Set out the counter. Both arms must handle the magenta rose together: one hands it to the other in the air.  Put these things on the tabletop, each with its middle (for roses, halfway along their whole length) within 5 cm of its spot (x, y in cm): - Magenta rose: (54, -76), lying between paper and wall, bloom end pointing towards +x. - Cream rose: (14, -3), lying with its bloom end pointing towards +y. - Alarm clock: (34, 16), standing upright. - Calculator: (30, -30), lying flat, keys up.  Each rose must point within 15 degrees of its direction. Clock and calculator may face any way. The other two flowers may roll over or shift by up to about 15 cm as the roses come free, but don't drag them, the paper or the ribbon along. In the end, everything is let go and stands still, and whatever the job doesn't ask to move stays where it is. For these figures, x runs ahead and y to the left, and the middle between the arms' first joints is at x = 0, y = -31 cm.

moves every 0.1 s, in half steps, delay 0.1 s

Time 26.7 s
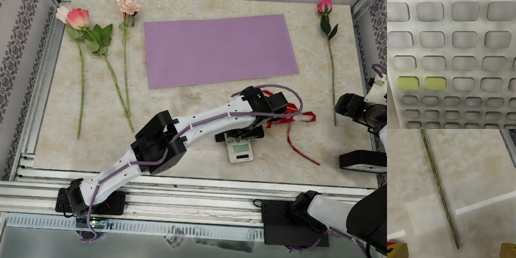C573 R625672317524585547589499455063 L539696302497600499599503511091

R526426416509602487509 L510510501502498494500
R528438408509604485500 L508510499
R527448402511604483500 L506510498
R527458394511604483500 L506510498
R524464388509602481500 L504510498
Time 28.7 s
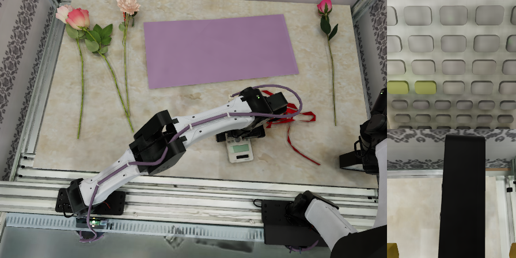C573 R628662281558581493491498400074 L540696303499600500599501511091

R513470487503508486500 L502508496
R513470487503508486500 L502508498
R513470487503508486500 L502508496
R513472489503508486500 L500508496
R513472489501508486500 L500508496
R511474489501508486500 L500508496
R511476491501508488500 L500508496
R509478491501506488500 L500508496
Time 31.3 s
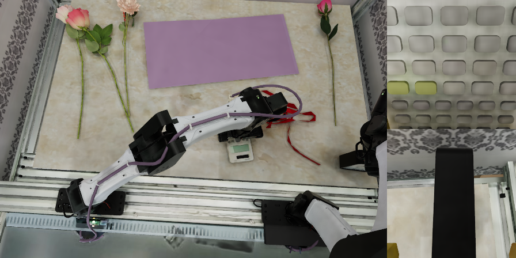C573 R629660280562578491487498401074 L540697303500600500599500511079

R504488502 L419430542
R504488502 L398426559
R504488502 L389438572
R504488502 L397454577503506492490
R504488502 L415478572505508490490
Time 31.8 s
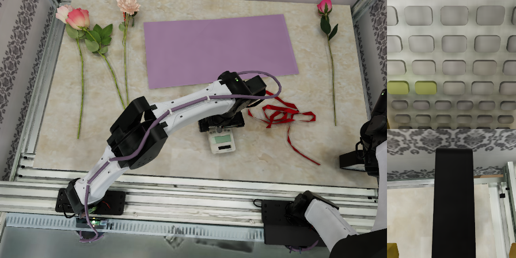C573 R629660279562578491487498401074 L520690312495600497599506515079

R504488502 L430494565505510490490
R502492504 L456506551507512487490
R502494504 L473512542507512487490
R500496504 L492506531509510487490
R502498502 L504500526509508487490
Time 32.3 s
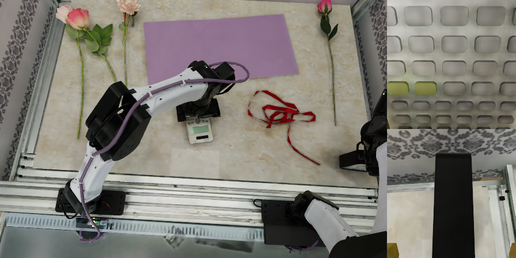C573 R630659279563577491486499401074 L507696319495600497599505513079

L506500522507506489490
L503502518503506492490
L503500518504504494490
R500498504 L499500514502502494490
L499500514
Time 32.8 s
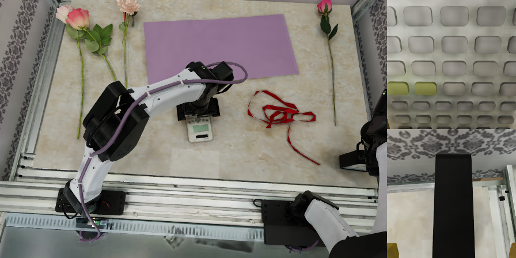C573 R630659279563577491486499401074 L508696320497600498599503511079

L499500512
L497500512
L497500510
L497500510
L497500510
L497500510
L497500510
L497500510
L497498508
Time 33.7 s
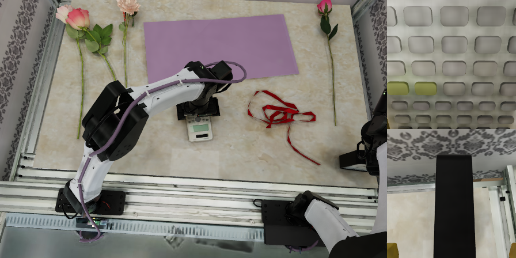C573 R630659279563577491486500401074 L508696320499600498599501511079

L498498506
L498498506
L498498506
L498498506
L498498506
L498498504
L498498506
L498498504
L498498504
L498498504
L498498504
L498498504
L498498504
R500504500 L498498504502502502515
R500510500 L498498504502502502515
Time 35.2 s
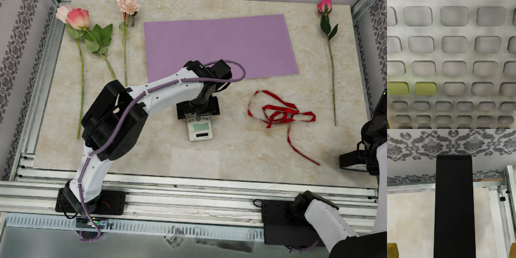C573 R630659280563577491486500401074 L508697321500600498599500511079

R500522498 L498490504502502500514
R500536498 L498482502
R500554496 L494462502
R500568496 L492442503
R502572498 L471416508
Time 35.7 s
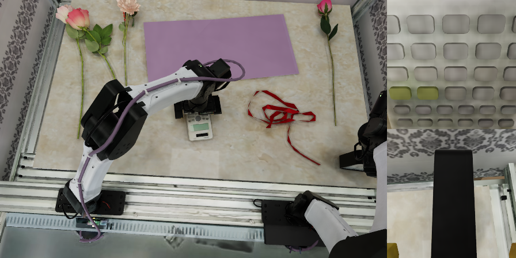C573 R630664279563577490486499401074 L508696322500600499599500511092

R504572502 L453390515
R504564504 L418384526
R504556506 L392392532
R504542506 L366418532498504504492
R502534504 L347446525494506506492
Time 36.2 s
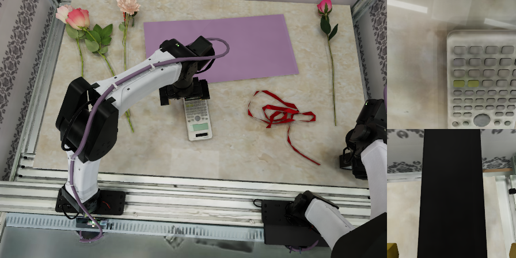C573 R630674279563577490486499401074 L493679331504600503599496514089

R500524500 L341472519493510509486
R500520496 L341482521492512507490
R498518494 L348484527494514504485
R497520492 L352484531496514502489
R495520490 L354484530496516502484
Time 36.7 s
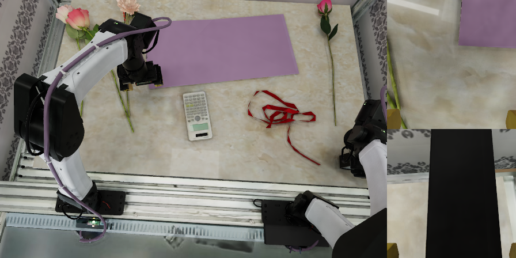C573 R630674280564576492486501401074 L459678341501600501599499516065

R495520490 L356486530496516502489
R495520490 L356486532496516500484
R495520490 L358486536496518500490
R495518490 L367494542496518500486
R495518490496498504500 L376508539494518500490
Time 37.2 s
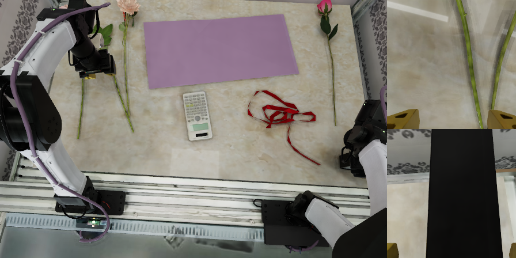C573 R630675280564576492486501401074 L426676351500600504599499515041

R495518490 L404526525490516499490
R495520490496498502500 L425536519490514499495
R495520490 L459542511492514499500
R495518490496498504500 L480544507494512498500
R495518490496498504500 L497536508496510498500
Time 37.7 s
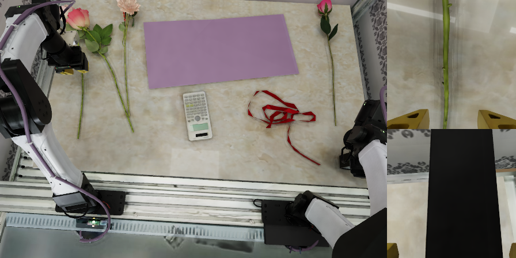C573 R630675280564576492486501401074 L409682354500600500599500511031

R495518490 L503534508498506498500
R495518492 L502530504
R495518492 L504524502
R495518492 L504520500
R495518490 L504518500
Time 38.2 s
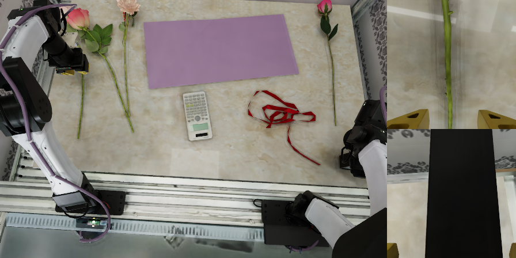C573 R630675280564576492486501401074 L409684355500600501600500509031

R495518490 L506518498
R495516492 L506518498
R498514494 L506518498494502498500
R498512494 L506518498
R496512494 L506518498
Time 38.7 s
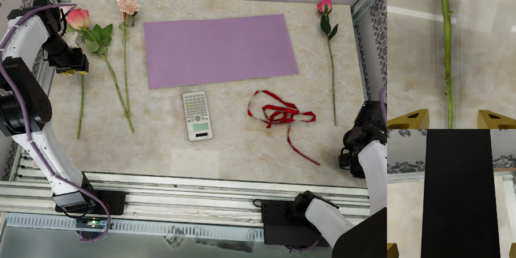C573 R630675280564576492486501401074 L409684355500600501600500509031

R496514496 L506518498
R496514496 L504518500
R496514496 L504514500
R496514496 L504510502
R496514496 L504506502
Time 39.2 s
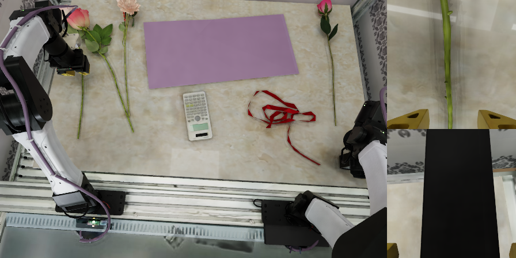C573 R631675280564576492486501401074 L409686355500600500600500508031

R496512496 L504506502
R496508498 L504506502
R496504500 L504506502
R496504500 L504506502
R496504500 L504506502
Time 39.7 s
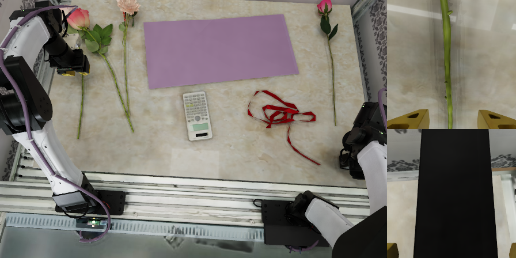C573 R630676279564577491486499401074 L409686355500600500600500508031

R496504500 L504502502
R496504500 L504500504
R496504500 L504498504
R498504502 L504496504
R498502502 L504496504
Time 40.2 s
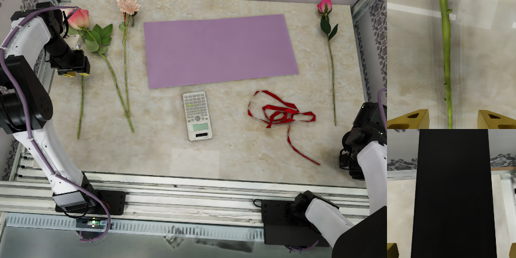C573 R630677279563577491487499401074 L409687355500600499600500508031

L504498504
L504498504
L504496504
L501500508502498498500
L499502512
L497502514
L495500520502496500500
L494496525504494500500
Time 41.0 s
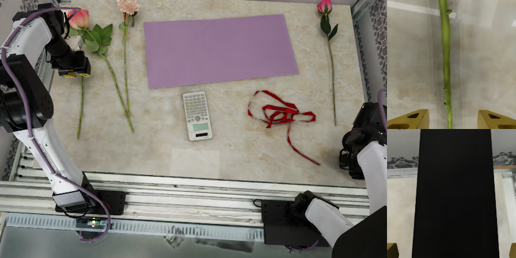C573 R630677279563577491487499401074 L409689355500600498600500508031

L492496523504494500500
L493500517502494500500
L493504513502492498500
L495504510502492498500
L495504510502494500500
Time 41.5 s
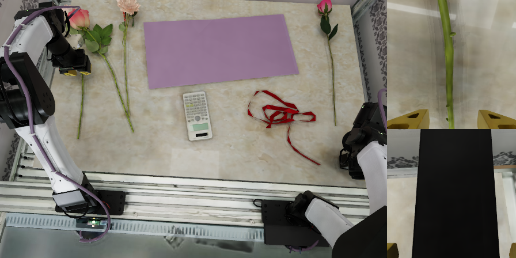C573 R630677279563577491487499401074 L408690357500600498600500509031

L497506510504494500500
L497508512504494500500
L499510510504494500500
L498516506502494500500
L498518504502494498500
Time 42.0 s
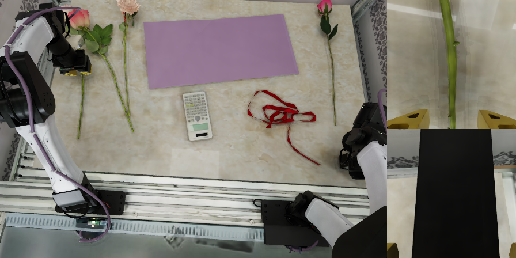C573 R630677279563577491487499401074 L408691359500600499600500509031

L500522500500494498500
L500524496500494498500
L502524496498494498500
L502524496500494498500
L500524498500494498500
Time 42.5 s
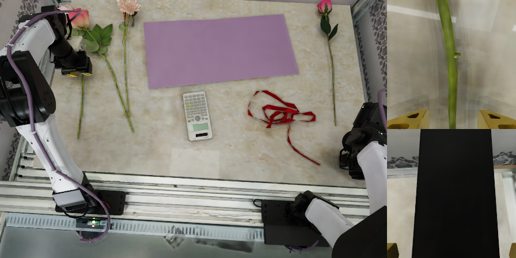C573 R630677279563577491487499401074 L408695359500600500600500509031

L500524498500494498500
L500524498500494498500
L502524498500494498500
L500500500500500500500
L500500500
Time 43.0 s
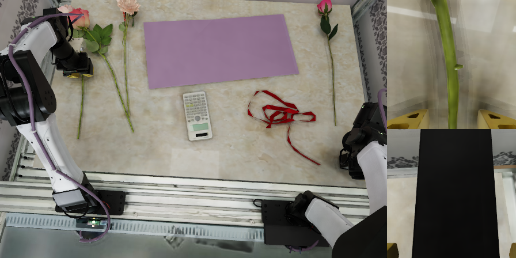C573 R630677279563577491487499401074 L408697359500600500600500509031

L500498500
L500496502
L500494502
L500494502
L500494502
L500488502
L500484502
R500498500500500498460 L500484502502500500468
R500498500500500498460 L500484502502500500468
R500500500500500500460 L500486500500500500488
R500500500500500500460 L500486500
R500500500500500498460 L500486500
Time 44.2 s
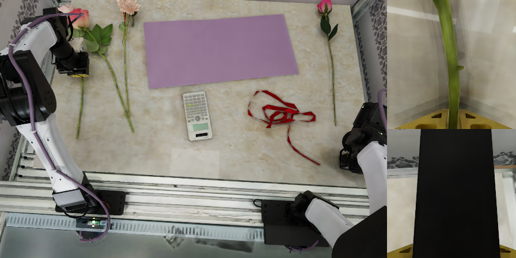C573 R630677279563577491487500401041 L407696360500600501600500509004

R500500500500500498460 L500486500
R500494500 L498484498500498500496
R498490500 L496482498500496500496
R496478502 L491478493500492500496
R492466505 L485472487500488500496
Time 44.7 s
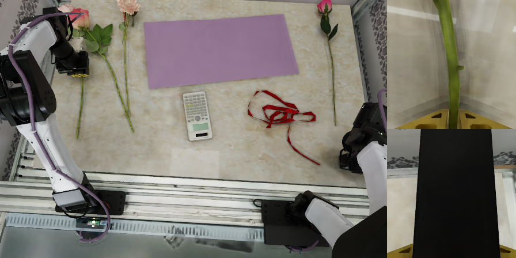C573 R630677279563577492487500401041 L407696359500600500600500509004

R487446509 L480464475500486498496
R479428516 L476452468500484498496
R473418520 L479436457500484498496
R469418516 L482424449502484500496
R468430504498506496490 L494412446502488500496
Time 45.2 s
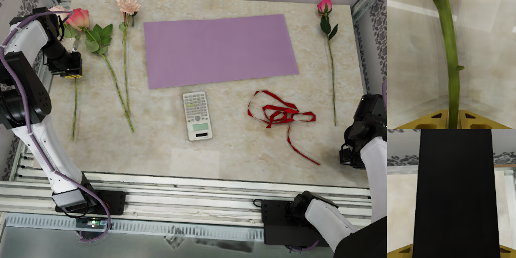C573 R626670283562578494489501401041 L403692356500600499599500514004

R470438498496508494490 L500406448500490498496
R479450493494508494490 L505402454500492498496
R487458491493508492490 L507400457498492498496
R497470488493506492490 L510402467500494498496
R501476490493506490490 L510404477502494500496
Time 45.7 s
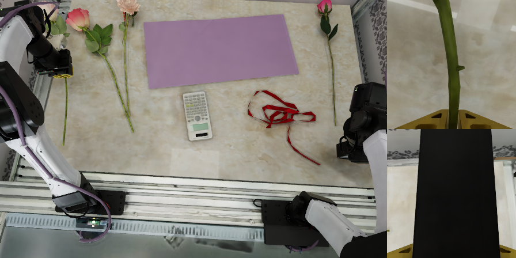C573 R621662285560580495489502401041 L402678350500600499599500516004

R505478492493504490490 L511420481502494500496
R506478496493504490490 L511434481502494500496
R508476497495502490490 L509452483
R508476497495502488490 L509462485502494500496
R508476499495502488490 L507464491504494500496
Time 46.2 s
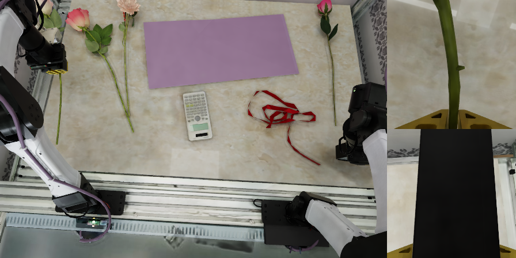C573 R620662284560580493487501401041 L403670348500600497599500516004

R508476499495502488490 L506464496506494500496
R508476497495502488490 L506466498506494500496
R508476497495502488490 L506468496506494500496
R510476497495502488490 L506468496506494500496
R510476497495502488490 L506470496506494500496
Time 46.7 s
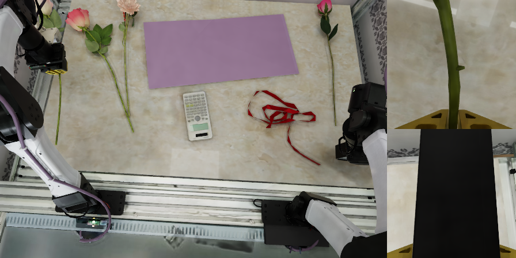C573 R620662284560580494487502401041 L403670347501600497599500516004

R510476497495502488490 L506470496506494500496
R510476497495502488490 L506470498506494500496
R510476497495502488490 L506470498506494500496
R508478497495502490490 L506470498506494500496
R506486498495502492490 L506470498506494502496
R504494496496500496490 L506470496506494500496
R502496496 L506472498506496500496
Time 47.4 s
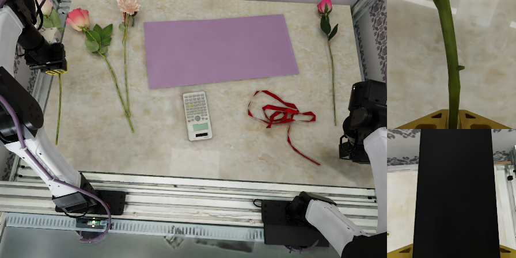C573 R621660284563578492487501401041 L403669347501600497599500517004

R502498498 L506474498506498500496
R502496498 L504476498506498502496
R502496498 L504476498506498502496
R502496498 L504476498506498502496
R502496498 L506476498506498500496
R502496500 L506478498506498500496
R502496500 L504482498
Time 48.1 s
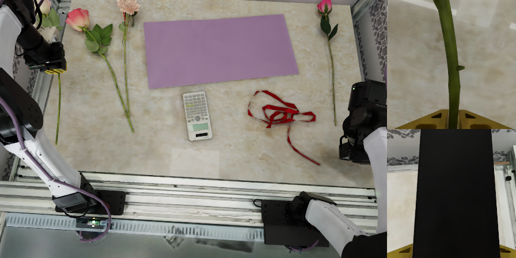C573 R621660284563578492487500401041 L403668347500600498598500517004

L504488498
L504490498
L504490498
R498498504498494498490 L514492493502494500496
R493500509498490498490 L521492488502490500496
R481498519500476500490 L544494471502482500496
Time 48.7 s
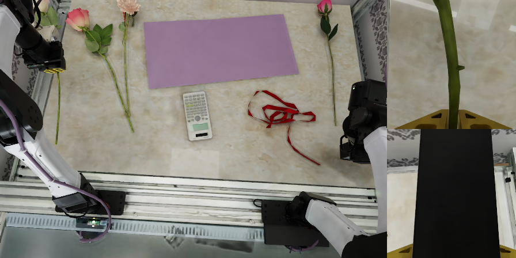C573 R621659284563577492487500401041 L403667347500600499598500519004

R472498526500466500490 L563498455502474500496
R459498539500448500490 L588502440502460500496
R449498550502436500490 L600504435506448502496
R440502558502424502490 L602510419508432501496
R435504567504418504490 L602514411508420501496
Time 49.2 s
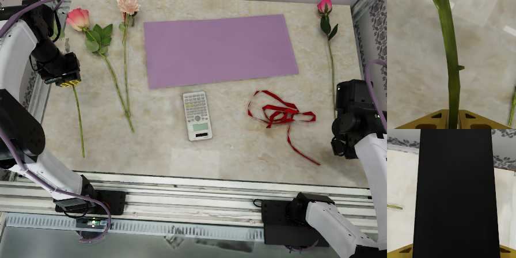C573 R613657290564576510519496402041 L420666332500600496592501538004

R429506573504414506490 L589524403508410501496
R423506580505410508490 L581532400510404501496
R420506586505408508490 L565550397508400501496
R416504588507406510490 L557560398508398501496
R412500590509402509490 L542574411508404499496
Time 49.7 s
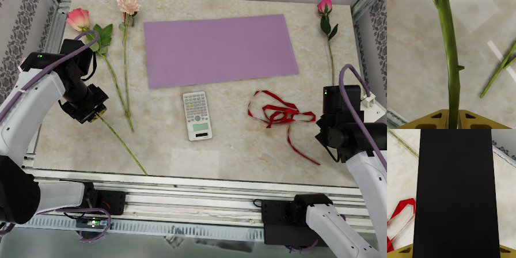C573 R602658300553578534561493421041 L436671309500600497567502574004

R408496593513400511490 L535584421508412499496
R402492593515398513490 L526588444508426499496
R396488592515396513490 L523586460508440499496
R394486584517396513490 L517576487508456499496
R391486578517396513490 L510568499508470499496
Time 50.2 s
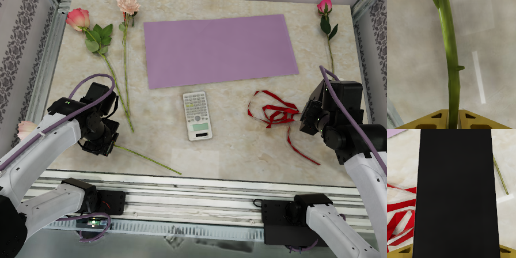C573 R588659311524582552595493469041 L442687292500600496528503596004

R387480572519394515490 L507554510508482499496
R384474566521394517490 L504550506504490500496
R382466563523392518490 L502538504502494500496
R380456561526392520490 L500532500
R380452557528392522490 L500524496
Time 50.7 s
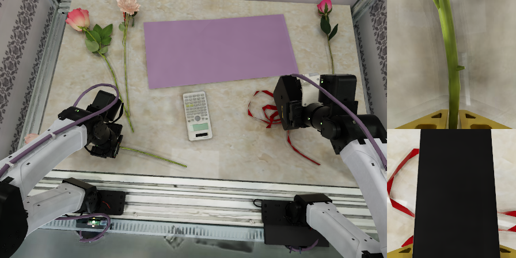C573 R573663316491586550597497524041 L443693294501600501521499598004

R379454551526392524490 L497522492
R377456543524392524490 L497520490
R378460533520392525490 L495520488
R375464523518392525490 L495520486
R375466513514392527490 L495520486
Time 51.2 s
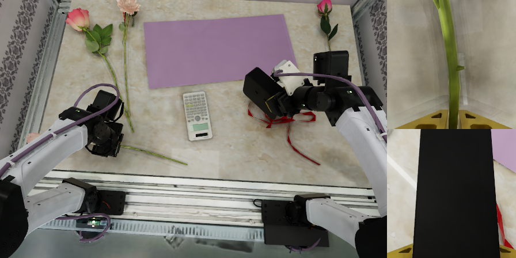C573 R560661323466585539574499567041 L443693295502600502521498598004

R376468507510392529490 L495520486
R378468501508392529490 L495518486
R383470494506398530490 L495518486
R387472486502402532490 L495518486
R400472481498416532490 L495518486
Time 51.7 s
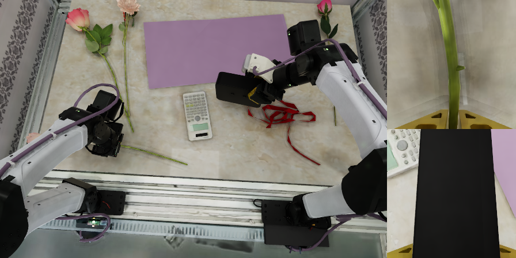C573 R542660329449585510518499598041 L443693295502600502521498598004

R414474478494426532490 L495518486
R432474471494446530490 L497516488
R442474470492458531490 L498510494
R454476469490474531490 L500504498
R458476475490484533490
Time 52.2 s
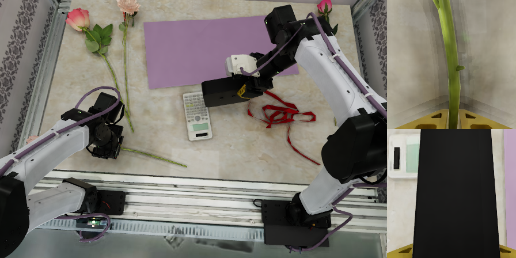C573 R535660329449586493486499599041 L443695293501600500520500598004

R462478479490490533490
R463478481490492533490
R463478481490494531490
R463478483490496531490
R463478483488496531490
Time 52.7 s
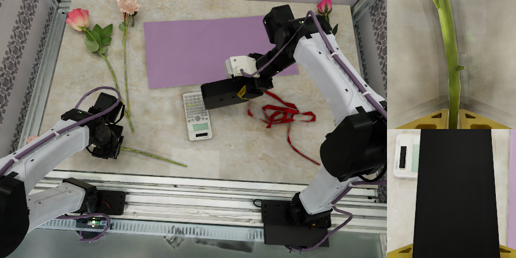C573 R535660329449585492483499599041 L443695293501600500520500598004

R463478483488496531490
R463478483490496531490
R461478485490496531490
R461478487490496531490
R461478487490496531490
R461478487490496531490
R461478485490496531490
R463478485490496531490
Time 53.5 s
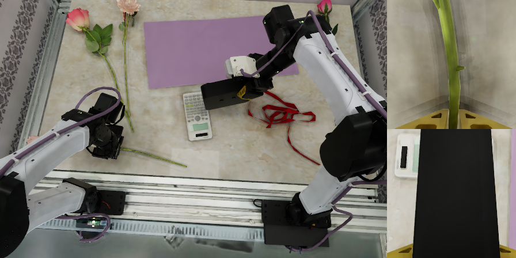C573 R535660328448585491483500599041 L443696293500600500520500598004

R463478487490496531490
R465478486492498529490
R465478486492498529490
R465478486492498529490
R465478488492498529490
R467478488492498529490
R467478488492498529490
R467478488492498529490
R467478488492498529490
R467478488492498529490
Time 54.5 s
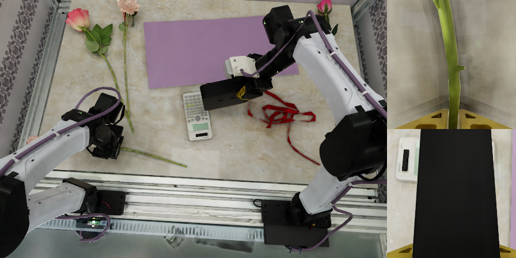C573 R534660328447584491483500598041 L443696293500600500520500598004

R469480488492498527490
R473482490494498523490
R477486492493500519490
R481488491493500517490
R481488491493500517490
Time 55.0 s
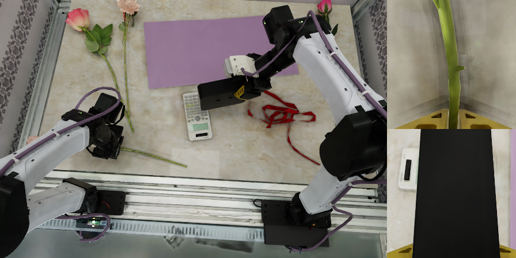C573 R532658328443582490482500598041 L443696293500600500520500598004

R481488491493500517490
R481490491493500517490 L500500500500500500526
R481490491495500514490 L500500500500500500526
R483490491495500514490 L500500500500500500519
R483490493495500514490
